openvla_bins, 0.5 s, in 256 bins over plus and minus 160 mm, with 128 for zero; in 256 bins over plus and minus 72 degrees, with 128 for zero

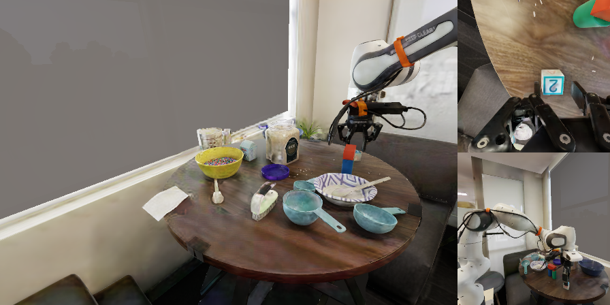R 455 -14 807, 8 93 37, -96 -2 27, 48. Camera 374, -9 -92 -38

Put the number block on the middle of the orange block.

128 133 130 128 128 128 138
